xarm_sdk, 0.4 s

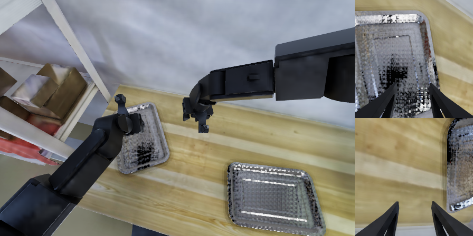R 527 -25 107, -3 26 -97, -9 96 26, 48. L 499 183 106, 44 -19 -88, 10 -96 25, 47. Base. Camera 221 24 647, 50 1 -87, -1 -100 -1
right.set_servo_cartesian([526.6, -24.9, 106.6, 165.1, -0.4, -174.4])
right.set_gripper_position(404)
left.set_servo_cartesian([498.7, 182.6, 106.1, 163.9, -24.2, 12.4])
left.set_gripper_position(403)
base.move(0.0, 0.0, 0.0)

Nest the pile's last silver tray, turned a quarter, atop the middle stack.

right.set_gripper_position(409)
left.set_servo_cartesian([498.7, 182.6, 105.9, 163.9, -24.2, 12.4])
left.set_gripper_position(411)
base.move(5.0, 3.7, 2.2)
